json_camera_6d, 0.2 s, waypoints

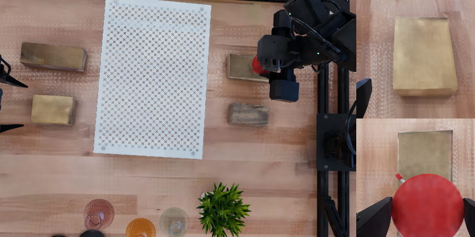R 198 -126 801, -41 4 91, 7 -99 8, 51. L -337 -28 750, 63 10 77, -8 99 -6, 79. Camera 846, 8 -7 -99
{"right": {"position": [0.198, -0.126, 0.801], "rotation": [-0.907, -0.098, -0.409, 0.073, -0.994, 0.075], "gripper": 0.051}, "left": {"position": [-0.337, -0.028, 0.750], "rotation": [0.772, 0.023, -0.636, -0.079, 0.995, -0.061], "gripper": 0.079}}

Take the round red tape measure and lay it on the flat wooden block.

{"right": {"position": [0.197, -0.127, 0.801], "rotation": [-0.907, -0.098, -0.410, 0.073, -0.995, 0.074], "gripper": 0.038}, "left": {"position": [-0.337, -0.028, 0.750], "rotation": [0.772, 0.023, -0.636, -0.079, 0.995, -0.061], "gripper": 0.080}}
